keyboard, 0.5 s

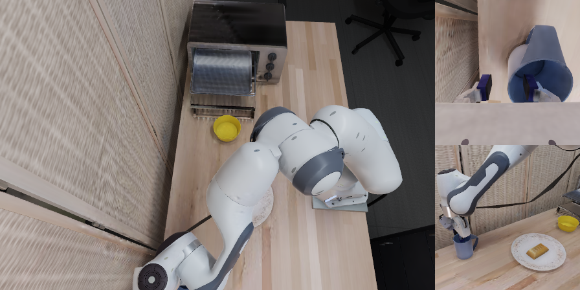R -150 1000 -11, 0 100 0, 100 0 3, 46. Camera 1084, 0 91 42, 100 0 0

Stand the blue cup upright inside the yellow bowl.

-
